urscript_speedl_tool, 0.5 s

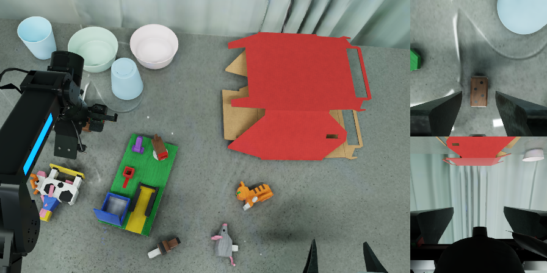R 271 619 82, 3 15 99, -100 1 3, 83. L -210 825 395, 4 98 22, 99 0 -16, 45. Camera 853, 8 91 40, 100 -8 0

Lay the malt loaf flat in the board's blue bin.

speedl(in_tool([0.000, 0.000, 0.000, 0.00, 0.00, 0.00]), a=5) # right
rq_move(0) # right
speedl(in_tool([0.000, -0.001, 0.026, 0.01, -0.01, -0.01]), a=5) # left
rq_move(136) # left
